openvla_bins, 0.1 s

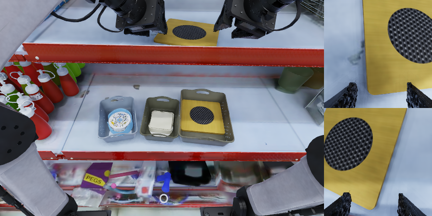R 153 -187 411, -28 4 96, 94 24 26, 49. L -17 -200 444, 45 7 89, 88 9 -46, 53. Camera 548, 2 -68 -73

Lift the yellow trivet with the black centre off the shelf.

127 127 130 126 129 127 129 129 126 131 128 128 128 141
